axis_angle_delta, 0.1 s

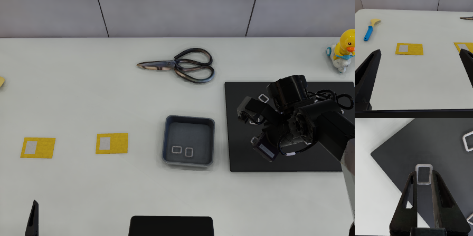R 300 -193 69, 18 28 -94, 83 -56 -1, 18. L 123 334 116, 100 1 -3, 1 -100 4, 96. Camera -14 -11 855, 42 1 -91, 2 -100 0

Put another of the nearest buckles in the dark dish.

right position: -0.4 7.5 -0.4; rotation: 0.00 0.00 1.00 17.0; gripper: 0.0
